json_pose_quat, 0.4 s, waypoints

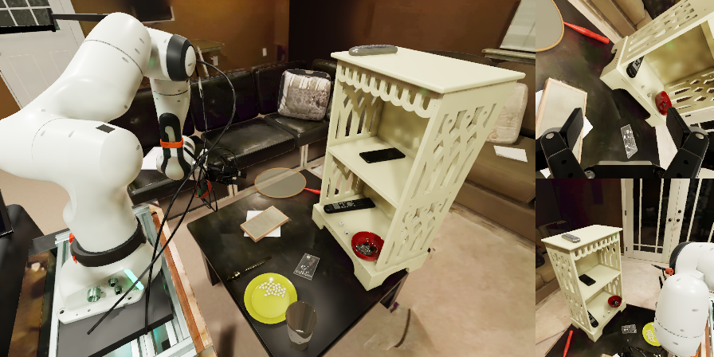R 455 326 262, 86 -37 -36, 6 -63 78, 88. Camera 101 -499 915, 40 70 -59, 86 -51 -2
{"arm": {"position": [0.455, 0.326, 0.262], "rotation": [0.362, 0.791, 0.235, 0.433], "gripper": 0.088}}

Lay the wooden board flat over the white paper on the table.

{"arm": {"position": [0.455, 0.326, 0.260], "rotation": [0.364, 0.792, 0.238, 0.429]}}
